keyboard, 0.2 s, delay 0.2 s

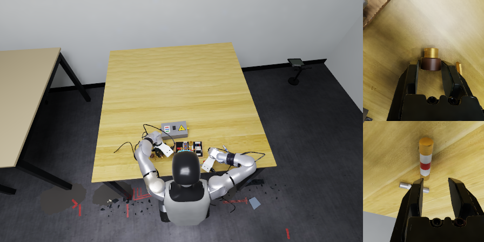R 194 1123 453, 19 93 32, -84 -2 55, 30. L -146 1162 470, 6 97 -25, -68 -14 -72, 28. Camera 1181, -1 85 53, 100 1 0

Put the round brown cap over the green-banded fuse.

R> a1 L> x15
